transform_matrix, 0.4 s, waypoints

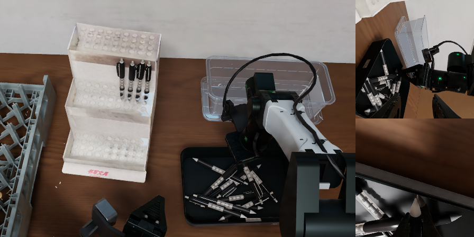R 427 -249 50, 9 4 -100, 32 -95 -1, 9. L 268 -46 161, 89 -40 -21, 15 -17 97, 28. Camera 2 -7 879, 53 -10 -84, -4 -100 9
right matrix: 0.942 0.325 0.089 0.427 0.322 -0.946 0.043 -0.249 0.098 -0.012 -0.995 0.050; gripper: 0.009
left matrix: 0.429 0.154 0.890 0.268 0.899 -0.171 -0.403 -0.046 0.090 0.973 -0.212 0.161; gripper: 0.028

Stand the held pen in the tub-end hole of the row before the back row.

right matrix: 0.981 -0.147 0.125 0.391 -0.153 -0.988 0.038 -0.221 0.118 -0.056 -0.991 0.135; gripper: 0.000
left matrix: 0.333 0.189 0.924 0.271 0.941 -0.004 -0.339 -0.043 -0.060 0.982 -0.179 0.167
